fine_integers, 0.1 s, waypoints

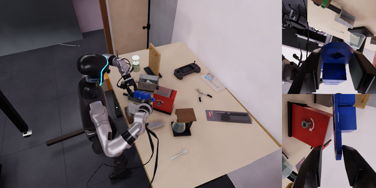R 271 -141 230, 59 67 -46, 12 49 86, 30. L 229 -9 163, 11 -82 -56, 92 30 -26, 36. Camera 29 -636 965, 23 60 -77, 93 -36 0
27051,-14079,23010,5648,22712,12665,3036,22855,-898,16302,12432,19872,-9595,3585

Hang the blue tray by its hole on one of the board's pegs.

26365,-15363,24028,6698,22158,13577,2982,22847,-823,16368,12447,19884,-9632,0
